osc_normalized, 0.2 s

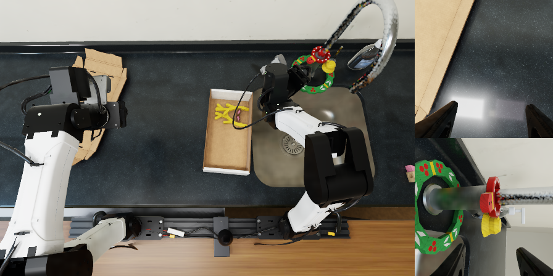R 484 -307 128, 64 -72 -28, 11 -28 95, 43. L 326 272 192, 42 0 -91, 0 -100 0, 61. Camera 90 1 780, 26 1 -96, 0 -100 -1

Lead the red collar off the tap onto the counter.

[0.044, 0.013, 0.014, -0.043, 0.018, 0.025, 0.13, 0.000, 0.000, 0.000, 0.000, 0.000, 0.000, -0.26]
